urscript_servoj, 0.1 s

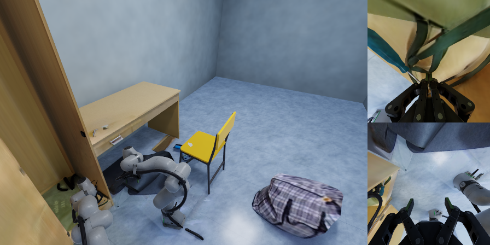R joints -12 -37 5 -145 13 101 56, 325 -294 328, -9 18 -98, -91 -42 0, 90. L joints -31 45 -2 -76 -6 124 -80, 621 -123 117, -2 -13 -99, 80 -60 6, 5. Camera -469 442 1590, 33 -77 -55, -92 -39 0
servoj([-0.2035, -0.6536, 0.0885, -2.5359, 0.2306, 1.7641, 0.9741]) # right
rq_move(1) # right
servoj([-0.5439, 0.7828, -0.0344, -1.3338, -0.1113, 2.1603, -1.4040]) # left
rq_move(240) # left

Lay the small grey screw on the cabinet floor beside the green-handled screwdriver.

servoj([-0.5412, 0.7828, -0.0378, -1.3337, -0.1113, 2.1603, -1.4040]) # left
rq_move(254) # left
